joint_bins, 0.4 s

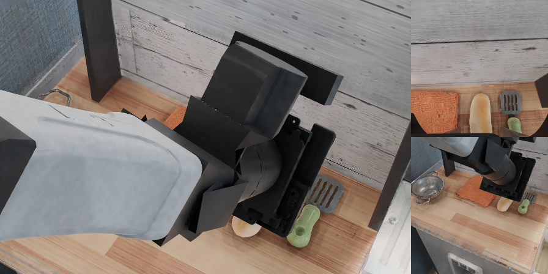R joints -8 92 39 7 -4 -4, 361 -45 25, 70 -3 -71, -4 -100 0, 56. Camera 26 -172 600, 52 29 -81, 49 -87 0

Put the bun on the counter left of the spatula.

128 113 144 96 128 128 192
